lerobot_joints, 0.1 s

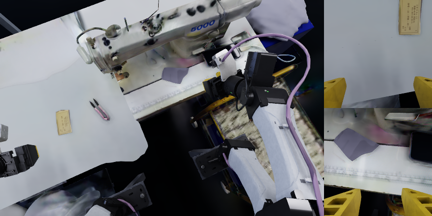R joints -29 59 31 -30 -25 -28, 251 -259 110, 63 13 -77, 13 -99 -6, 44. L joints 41 90 71 -61 14 50, 264 375 145, 29 -7 -95, -18 -98 2, 73. Camera 106 -7 704, 20 -9 -98, -41 -91 0
{"right_j1.pos": -28.7, "right_j2.pos": 58.7, "right_j3.pos": 31.3, "right_j4.pos": -30.0, "right_j5.pos": -24.7, "right_j6.pos": -28.0, "right_grip.pos": 47, "left_j1.pos": 40.6, "left_j2.pos": 90.1, "left_j3.pos": 71.5, "left_j4.pos": -60.8, "left_j5.pos": 13.9, "left_j6.pos": 49.7, "left_grip.pos": 78}

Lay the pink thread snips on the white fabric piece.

{"right_j1.pos": -31.1, "right_j2.pos": 55.9, "right_j3.pos": 35.1, "right_j4.pos": -33.3, "right_j5.pos": -28.1, "right_j6.pos": -32.2, "right_grip.pos": 46, "left_j1.pos": 40.6, "left_j2.pos": 90.1, "left_j3.pos": 71.5, "left_j4.pos": -60.8, "left_j5.pos": 13.9, "left_j6.pos": 49.7, "left_grip.pos": 78}
